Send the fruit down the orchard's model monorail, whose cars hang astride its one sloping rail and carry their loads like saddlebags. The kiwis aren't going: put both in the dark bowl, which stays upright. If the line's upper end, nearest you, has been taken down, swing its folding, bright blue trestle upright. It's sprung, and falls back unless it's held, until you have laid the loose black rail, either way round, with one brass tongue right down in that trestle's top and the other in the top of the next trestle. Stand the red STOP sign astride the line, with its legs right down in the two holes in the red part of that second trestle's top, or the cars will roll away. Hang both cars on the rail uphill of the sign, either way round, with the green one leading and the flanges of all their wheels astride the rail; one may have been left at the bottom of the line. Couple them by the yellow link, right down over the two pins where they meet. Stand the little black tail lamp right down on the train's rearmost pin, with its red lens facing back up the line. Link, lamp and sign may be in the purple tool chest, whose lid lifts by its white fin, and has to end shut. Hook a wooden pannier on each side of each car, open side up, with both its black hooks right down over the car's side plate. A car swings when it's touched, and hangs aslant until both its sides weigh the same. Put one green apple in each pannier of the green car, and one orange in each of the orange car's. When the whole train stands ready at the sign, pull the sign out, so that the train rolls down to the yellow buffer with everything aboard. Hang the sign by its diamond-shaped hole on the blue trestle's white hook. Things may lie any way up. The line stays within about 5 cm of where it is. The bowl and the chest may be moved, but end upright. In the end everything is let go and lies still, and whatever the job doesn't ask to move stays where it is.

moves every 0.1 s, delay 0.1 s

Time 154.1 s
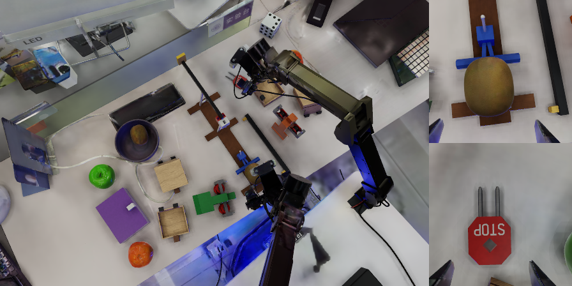C576 R530756370467592523556499583059 L539742279478585548590499543078

R500498499 L498501499
R500498499 L498501499
R500498499 L498501499
R500498499
R500498499
R500498499
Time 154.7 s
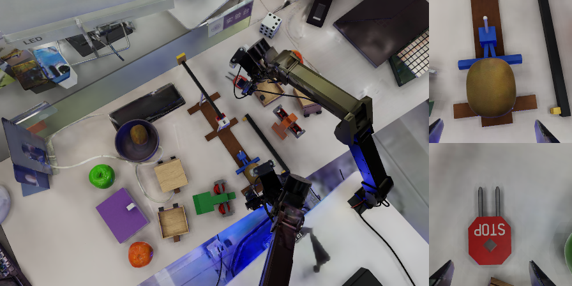C576 R530756370467592523556500583059 L538742279477584548590500543078

R500498499
R500498499
R500498499
R500498499
R500498499
R500498499
R500498499
R500498499
R500498499
R500498500 L497509506
R500498500 L495517511
L495521515
L497517514
L500514512
L502508507
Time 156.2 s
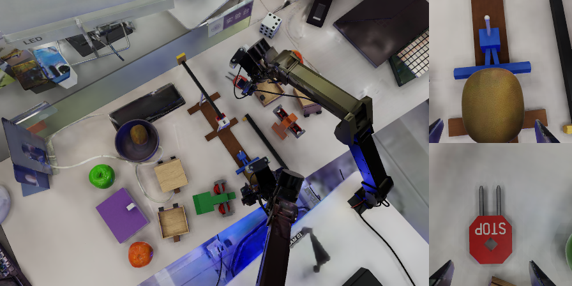C576 R530756369467592522556500583059 L536750283475584547589501545078

L502506506
L501506506
L501508507
L501507506
L502506505
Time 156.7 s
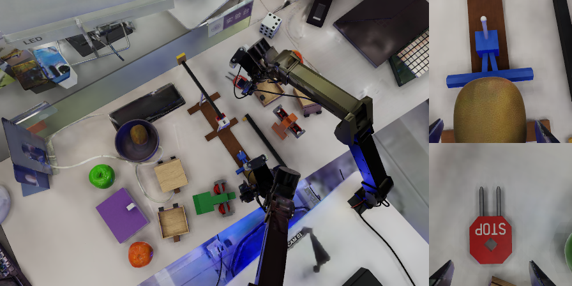C576 R530756369467592523556500583059 L535753285475584548589501545078

L501506506
L501507506
L502504504
L503501502
L503500502500501498460
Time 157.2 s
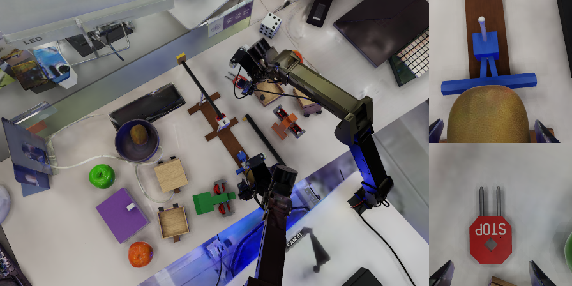C576 R530756369467592523556500583059 L534756287475584548589501545078

L503500502500501498460
L503500502500501498460
L503500501500501499460
L503500501500501499460
L503499501500501499460
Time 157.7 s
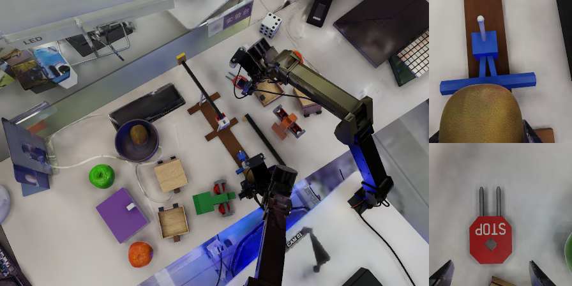C576 R530756369467592523556500583059 L534756287476585548589501545056

L502500502
L502500502
L502500501
L502499501
L502499501
L502499501
L502499501
L502499501
L502499501
L502499501
L503500501
L502499501
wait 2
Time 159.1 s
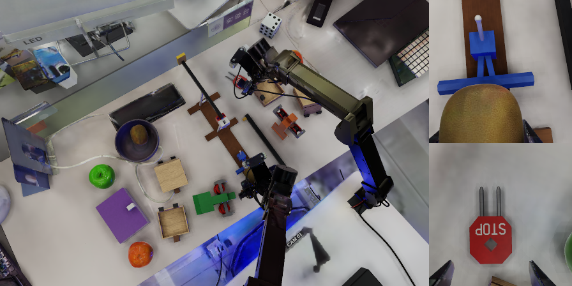C576 R530756369467592523556500583059 L535756287476585548590500544056

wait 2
R496507502
R492513504
R491518505500499500500
R493520504
R493515504
R493512503
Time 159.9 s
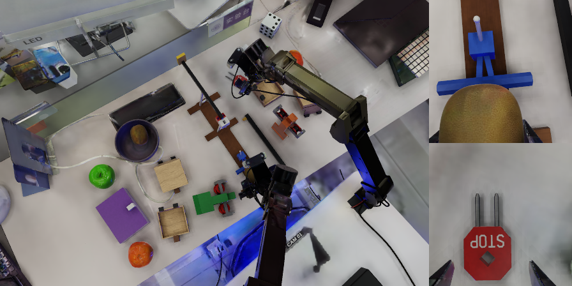C576 R528760371467591523556500583059 L535756287477585548590500544056

R494511502
R496509501
R496510501
R496511502
R496513502
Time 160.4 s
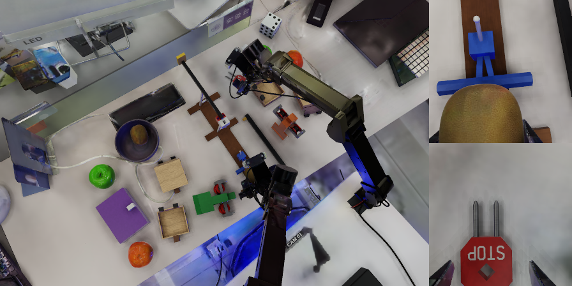C576 R526763372466591523555500583059 L535756287477585548590500544056

R497510501
R497506500
R498504500500500500460
R498505499499500500460
R499506500500500499460
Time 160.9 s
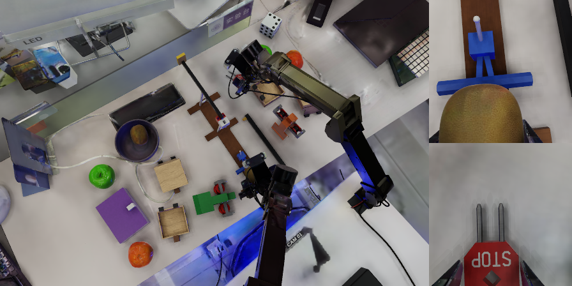C576 R525764373466591523555500584035 L535756287477585548590500544056

R500506500500500499475
R501507500499500499490
R501507500
R501506499
R500506499
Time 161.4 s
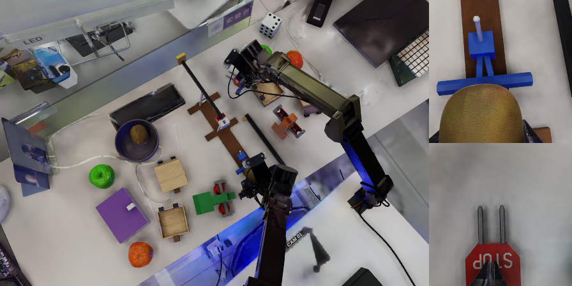C576 R525764373466591523555500584000 L535756287477585548590500544056

R500506499
R500506499
R501507499
R501507499
R500507498
R500507498
R501507499
R501507499
R500507499
R500506499
R500506499
R500506499
R500506499
R500506499
R500506499
R500506499
R500506499
R500506499
R500506499
R501506499
R501506499
R500506499
R500506499
R501506499
R501506499
R501506499500500499540
R501506499500500499540
R501506498499500499540
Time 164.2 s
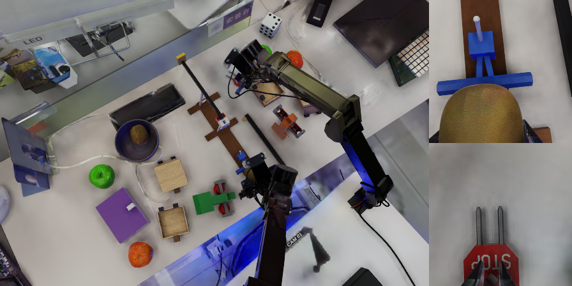C576 R525764374465591524555499583020 L535756287477585548590500544056

R501506496498500499528
R501506496498500499514
R501506496498500499505
R500505498
R500505498
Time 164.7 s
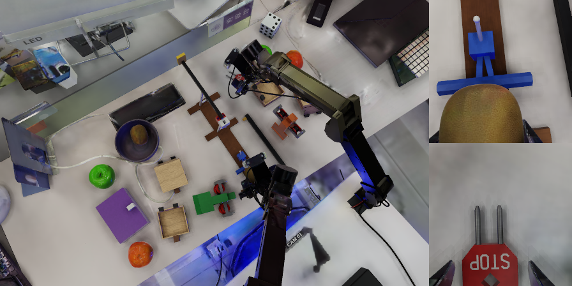C576 R525764373466591523555500583057 L535756287477585548590500544056

R500505498
R500504498
R500504498
R504494496
R508483493
R510474492
R509470493
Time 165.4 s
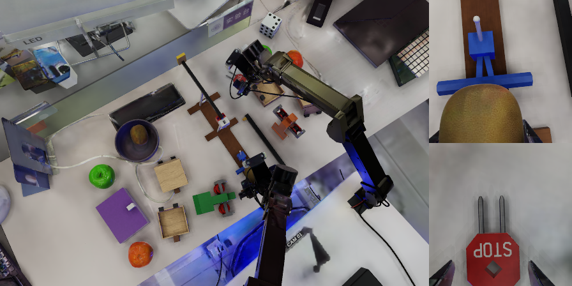C576 R527761371466592522555500583057 L535756287477585548590500544056

R507484495
R504496497
R502502499
R501502499
R501502500
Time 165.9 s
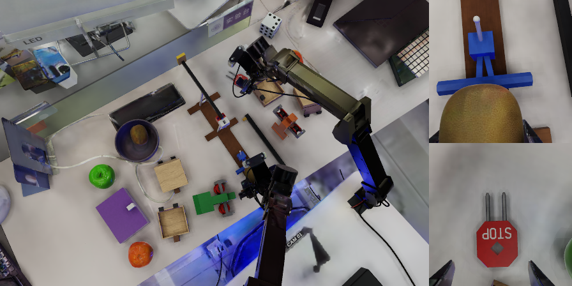C576 R529755370466591522555500584057 L535756287477585548590500544056

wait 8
R499503501
R498506502500499499500
R498507503
R499507502
R499506502499500499500
R498506503
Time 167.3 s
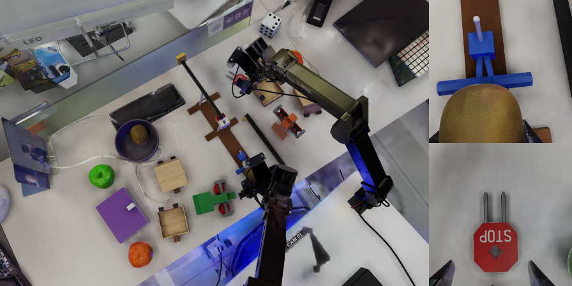C576 R528757371467592522554500584057 L535756287477585548590500544056

R498508502499499498500
R498508502
R499507502
R499506502
R498506503500499499500
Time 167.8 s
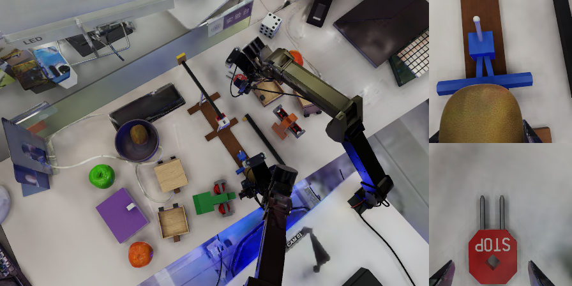C576 R527761372468592520553500585057 L535756287477585548590500544056

R498506503
R499507501
R499508501
R498505501
R497506502
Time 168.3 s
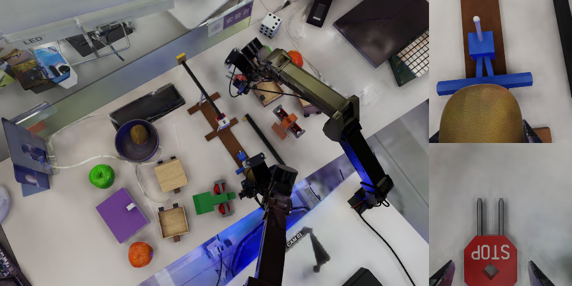C576 R527763372468593520553500585057 L535756287477585548590500544056

R496506503
R497505502
R497505502
R496505502
R497505502
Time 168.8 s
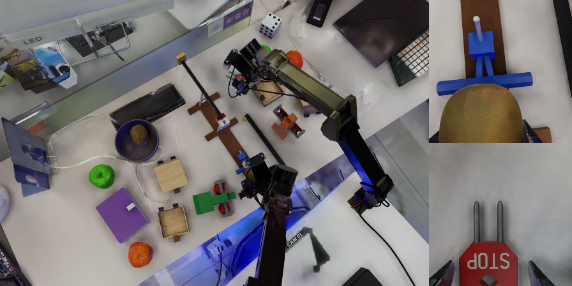C576 R526766373468593520553500585057 L535756287477585548590500544056

R498504501
R499504500
R499503500
R500503500
R500504500
R500504500
R500503500
R500500500
hold
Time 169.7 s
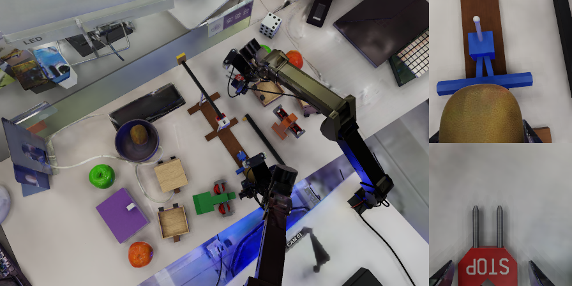C576 R525766374468592520553500585057 L535756287477585548590500544056

hold
hold
hold
R500502500
R501502501500500500460
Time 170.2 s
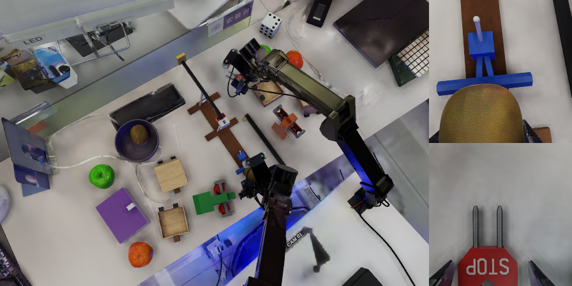C576 R525766374468593520553500585057 L535756287477585548590500544056

R501501501500500500460
R500502500500500500460
R500501500500500500460
R500501500500500500460
hold
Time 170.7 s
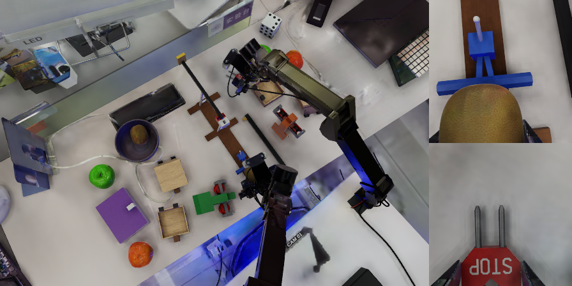C576 R525766374468592520553500585046 L535756287477585548590500544056

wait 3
R502490498501500501490 L500487500
R503479496503500502490 L500473499
R502468494506498501490 L487466500
R497458496510495501490 L474467501
R493463495512493499490 L464480503499499501490
R492472493511491497490 L464489504
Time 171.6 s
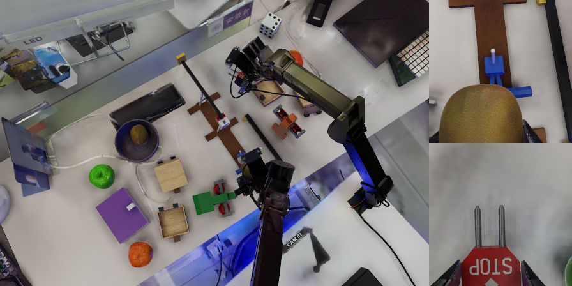C576 R527757372467591525550494586046 L529744289476584548589499545056

R493477494511491495490 L464494504
R497483497508494496490 L478495503
R497480498508495497490 L478494504501501501490
R495479497509494496490 L474494505
R494476495511492495490 L463492507
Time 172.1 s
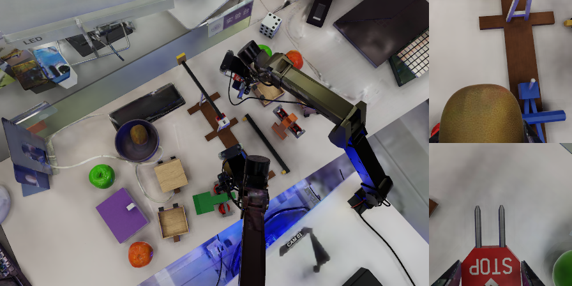C576 R524751369470590532539481590046 L515742291476585547589500546056

R495481496508494497490 L475493506
R495481496508494497490 L478494506502501500490
R495480496509493496490 L474495507
R495476497511492495490 L463494508
R495480496508494497490 L476497506
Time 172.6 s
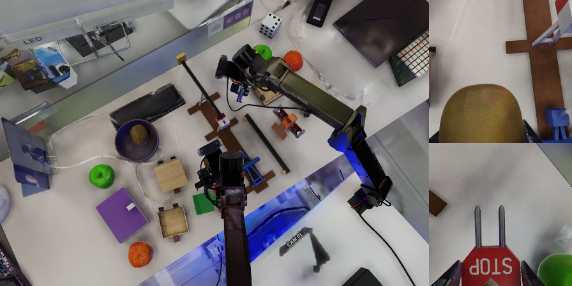C576 R521745366472588539526468591046 L500739293475584548588499547056

R496481496509494497490 L479499505500501501490
R496479496510494496490 L474498507
R494475497512493495490 L463496508
R494480497508494497490 L476498504
R496482497508494497490 L479500504500501500490
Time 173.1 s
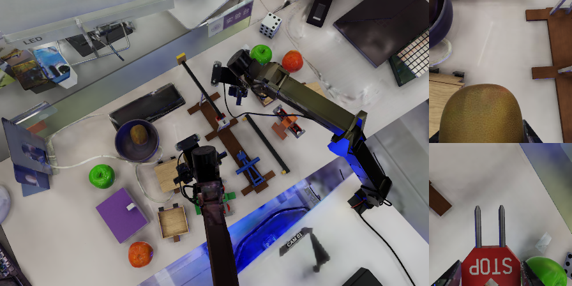C576 R518739364474584547513455588046 L485737297473583549588500548056

R496481496509493496490 L474499506
R495477497512493495490 L463498506
R494480497509495498490 L475499503
R494480497508494498490 L479501504
R495479497510493497490 L474501506
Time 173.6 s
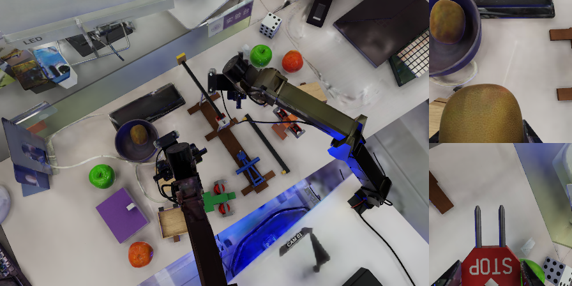C576 R516734361474581553500445584046 L472736299473583549587500548056

R495477497512492495490 L465501506500500500490
R495481497509495497490 L476502503
R495482497508495497490 L479503505
R496481497509494496490 L474503507
R496480496511492495490 L465504506
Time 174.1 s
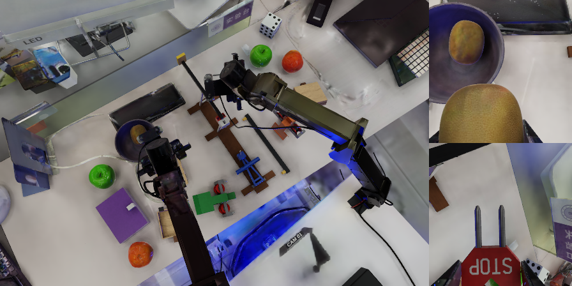C576 R514729360474576559487437576046 L459736302473582550587500548056

R496483496508494497490 L476504502
R496482497508494498490 L480505504
R496482497510494496490 L475505508
R495479495511492495490 L467508507
R493478492513490493490 L464509503
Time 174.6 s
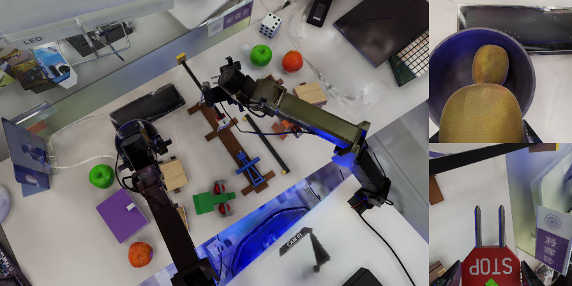C576 R512725357473572564472430566046 L444738306473582550587500549056

R494478492514488492490 L469508505
R494479492515487491490 L485505504
R494479491515487490490 L498504501
R495480491516488490490 L503500500
R496482491515487490490 L503499502
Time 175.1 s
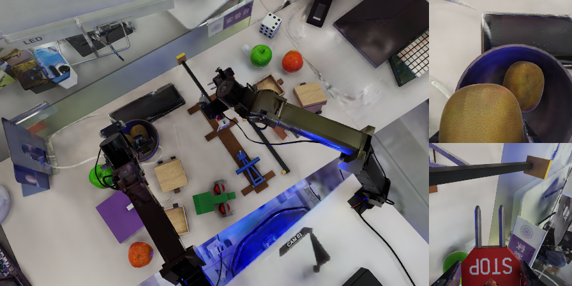C576 R509720352470564571449427545046 L433740307472583549587500549056

R496483491515487490490 L503500501
R496484492515487490490 L503500501
R496486491514488489490 L502501501
R497487490514488489490 L502501501
R499489490514488488490 L502501501
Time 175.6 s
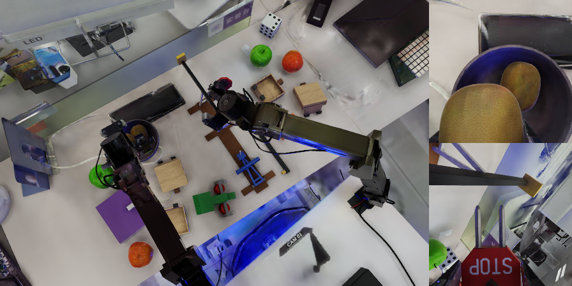C576 R508718347466556575428433517046 L434740307473583549587500549056

R498490490514488488490 L502501501
R498491490514488488490 L502501501
R499492490513488488490 L502501501
R499492490513488488490 L502501501
R500492490513488488490
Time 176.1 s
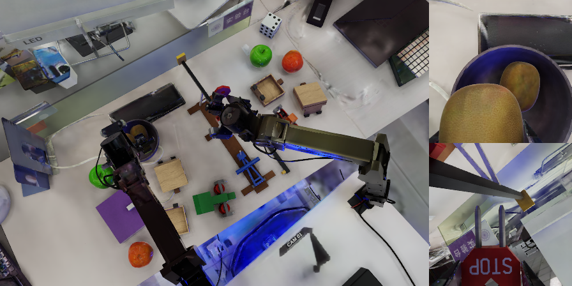C576 R507719341461551577414450490046 L434740307473583549587500549056

R499493490513488488490
R499493489514488488490
R499492489514488488490
R499492490513489489490
R499491495509493493490
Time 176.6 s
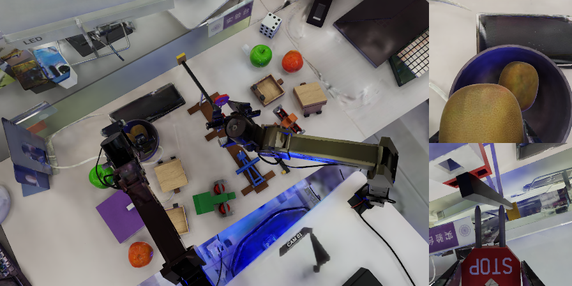C576 R507721336456547576410473464046 L434740307473583550588499548056

R500491496508494494490
R500492495508494494490
R500493493508493494490
R499492496506495496490
R499492496506495496490
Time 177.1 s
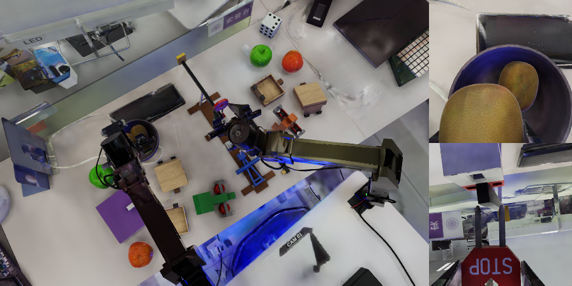C576 R507721333453545575413489452046 L434740307473583550588499548056

R499493494507494495490
R499493494506494496490
R498492497504497499490
R499491500
R499492500
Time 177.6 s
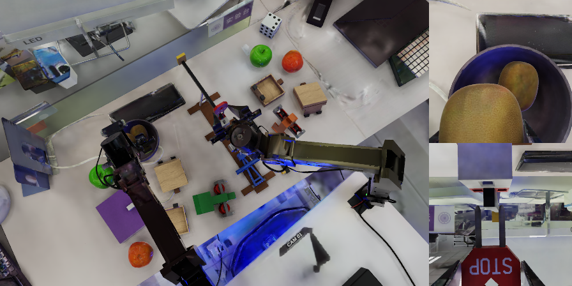C576 R507721331451544575416499445046 L434740307473583549588499548056

R499492500
R499492500
R499492500
R499492500
R500492501
R500492500
R500493500
R500494501
R500495501
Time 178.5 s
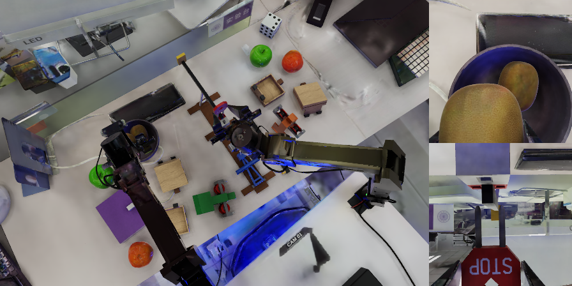C576 R507721331450544575416499445046 L434740307473583549588499548056

R500494501
R500495501
R500495501
R500495501
R500495501
R500494501
R500495501
R500496501
R500496501
R500496501
R500496501
R500497501
R501498500
hold
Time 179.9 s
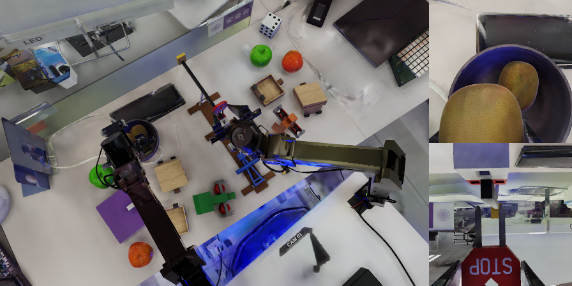C576 R507720331450543575416498445046 L434740307473583549588499548056

hold
hold
hold
R501503499
R501506499500501499490
R501505499
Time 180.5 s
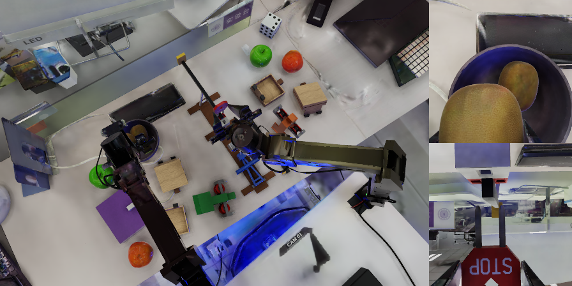C576 R507720331450543575416498446046 L434740307473583549588499548056

R500506499
R500510499
R500509500
R500509500
R499510500
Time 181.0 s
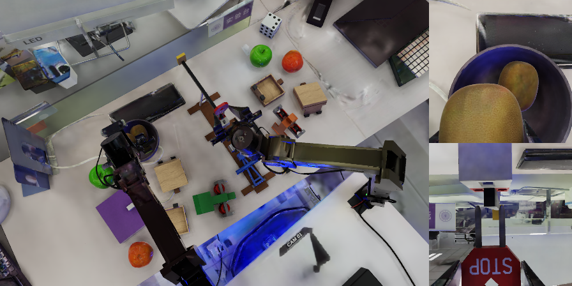C576 R507721330451543576416499446046 L434740307473583549588499548056

R499510500
R499510500
R500511500
R500511500
R499511500
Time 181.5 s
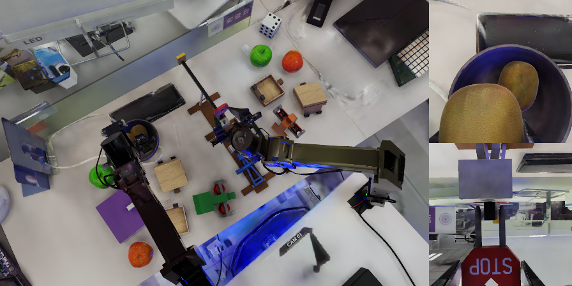C576 R507724330451543576416499446046 L434740307473583549588499548056

R499511500
R499511500
R500511500
R500512500
R499511500
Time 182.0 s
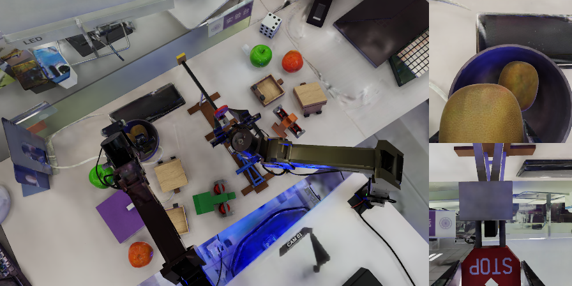C576 R507727330451542576416499446046 L434740307474583549588499548056

R499512500
R500512499
R500511499
R500512499
R500515499
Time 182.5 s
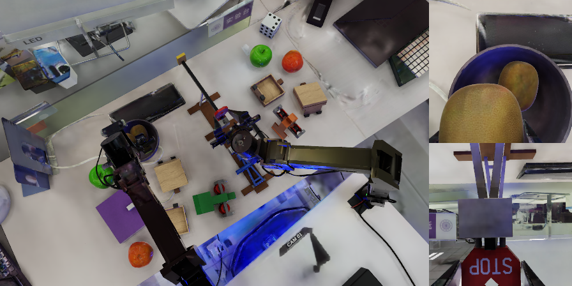C576 R507729330451541576416498446046 L434740307474583549588499548056

R500517499
R499516499498499498490
R500500500500500500490
hold
R500502500
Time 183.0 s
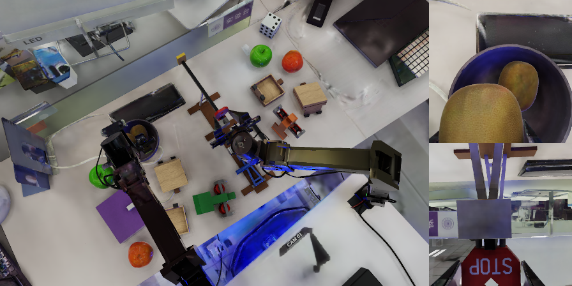C576 R508729330451539578415498448046 L434740307474583549588499548056

R500502501
R500503500 L500503501
R499503500 L500506501
R499502500 L499507502
R500502500 L499504503
R500503500 L498503504500500501490
R500503501 L498506503
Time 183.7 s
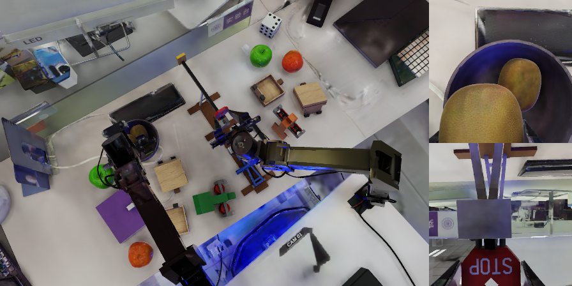C576 R508729330451539578415498448046 L434743307474583549588499548056

R500502501 L499507502
R499502500 L499505502
R499503500 L498504503
R499502500 L498506503500500501490
R500502500 L497507502
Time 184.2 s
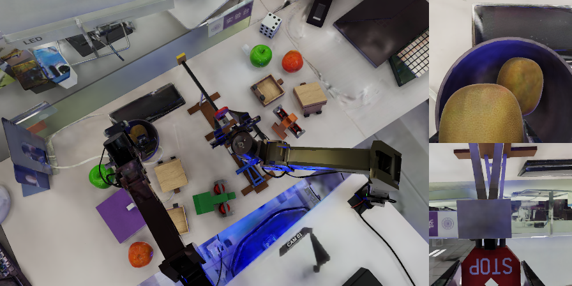C576 R508729330451539578415498448046 L435746308475584548588499548056

R500503500 L498505502
R499503500 L497504503500500501490
R500503500 L497505503
R500502500 L498507502499499500490
R499503500 L498504502
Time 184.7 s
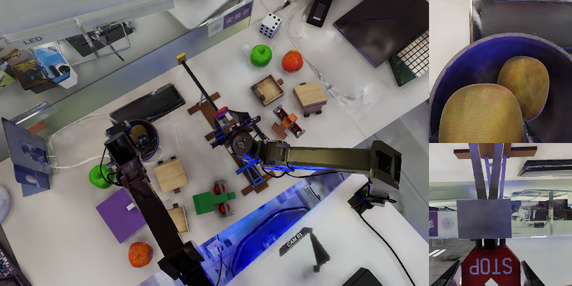C576 R508729330451539578415498448046 L434750309475584547588499547056

R500503500 L499501501
R500503500
R500503500 L499498500
R500502501 L498498500
R500503501 L498497500
R499503500 L498497500
R499502499 L498497500
R499502499 L498497501
R499502500 L498497500
R500503500 L498498500
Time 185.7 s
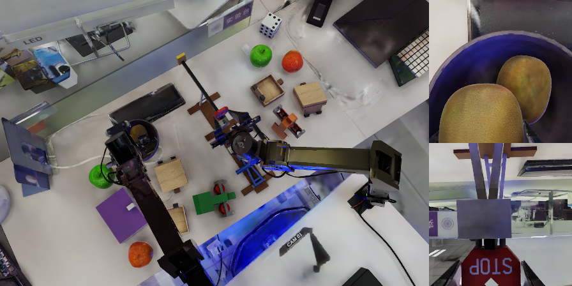C576 R508729330451539578415498447046 L434751309475585547588499547056

R500503500 L499498500
R499502500 L499498500
R499502500 L499498500
R499502499 L498497500
R499502499 L498497500
R500503500 L498497500
R500502500 L498497500
R499502500 L498497500
R499503500 L498497500
R500503500 L498497500
R499502500 L499497501
R499502500 L499497500
R499503499 L499497500
R499502499 L499497500
R499502500 L498496501
R500502500 L498496501
R500502500 L499497501
R500503500
R499502500
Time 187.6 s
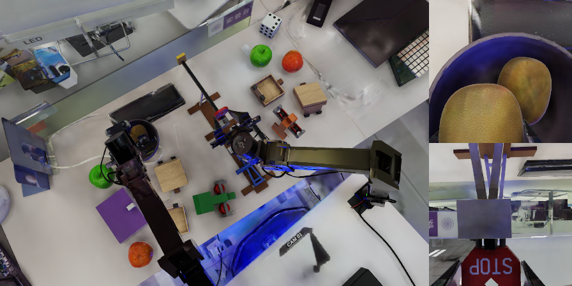C576 R508729330451539578415498447046 L434751309475585547588500547056

R499502500499500500514 L499499500500500501514
R499502500499500500514 L499499500500500501509
R500503500500500500512 L499499500500500500507
R500503500 L498498499
R500502501 L498499499
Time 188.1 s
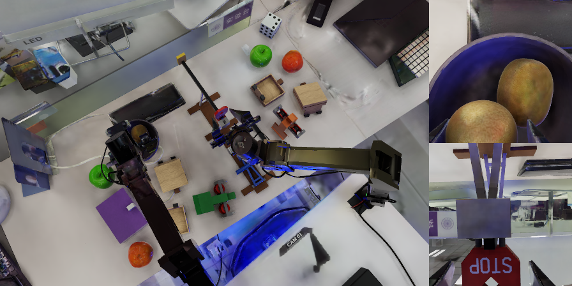C576 R508729330451539578415498447058 L434751309475585547588500547064

R500502501
R500502501
R500502501
R500502501
R505492494 L503489493
R509482487 L506478486
